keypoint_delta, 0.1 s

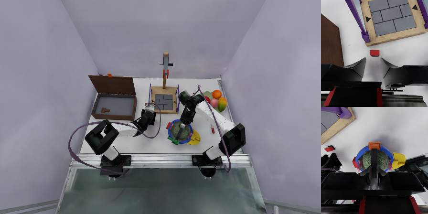R 176 819 356, 4 99 13, 89 2 -45, 18. L -68 926 440, 20 56 81, 97 2 -25, 51. Camera 973, 1 87 50, 100 -2 0

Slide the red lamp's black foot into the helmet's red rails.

R500500500516500492484500508 L503506509511495499503498503
